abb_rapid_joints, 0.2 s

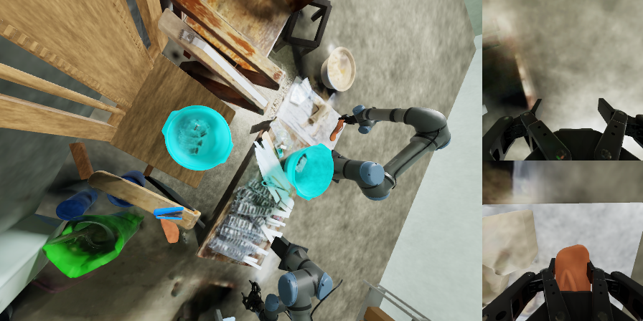R joints -195 -165 -92 -13 90 -18, -292 -846 111, -1 0 -100, -100 -3 1, 50. L joints 23 -148 -136 13 84 125, 4 701 228, 9 2 -100, -22 -97 -4, 88. Camera 928 -11 1202, -42 -7 -91, -80 -44 40
T_ROB_R: MoveAbsJ [-195.4,-165.0,-91.7,-13.2,90.0,-18.0], vmax, fine, tool0;
T_ROB_R: g_MoveTo 49.7;
T_ROB_L: MoveAbsJ [22.6,-147.7,-136.0,13.1,84.1,124.6], vmax, fine, tool0;
T_ROB_L: g_MoveTo 87.6;

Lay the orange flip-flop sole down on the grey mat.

T_ROB_R: MoveAbsJ [-194.8,-167.3,-89.5,-13.2,89.9,-17.5], vmax, fine, tool0;
T_ROB_R: g_MoveTo 9.0;
T_ROB_L: MoveAbsJ [10.2,-149.1,-131.1,9.7,83.5,120.4], vmax, fine, tool0;
T_ROB_L: g_MoveTo 87.2;
